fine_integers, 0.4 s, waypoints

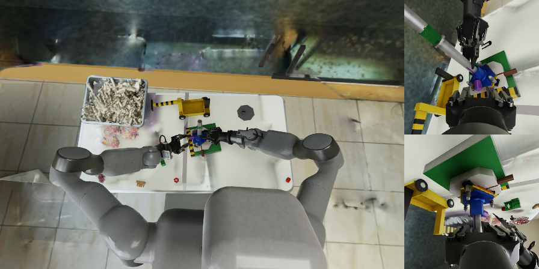R 487 60 138, 22 84 -50, -97 26 1, 22. L 461 122 118, 54 -56 -63, -82 -17 -55, 42. Camera 70 47 1388, 32 0 -95, 5 -100 1
48709,5998,13758,-13349,17419,7780,2182,46070,12195,11848,19751,-20165,13536,4237

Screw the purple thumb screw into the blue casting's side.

48676,5873,13663,-13368,17472,7760,0,47628,12602,12463,19891,-16854,8434,4329
